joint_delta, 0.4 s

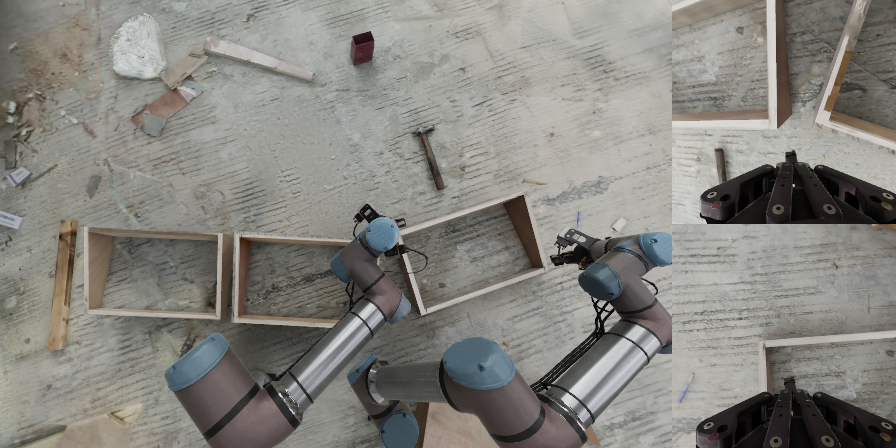R joints 36 -57 65 -97 -91 -70, 527 -746 201, -1 0 -100, -28 96 0, 0. L joints 43 -63 83 -128 -87 -63, 614 -197 185, 26 -19 -95, -26 93 -26, 0. Camera 439 -37 1120, 18 1 -98, 5 -100 0

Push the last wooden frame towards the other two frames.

R500500500500500500499 L424544460461507401499
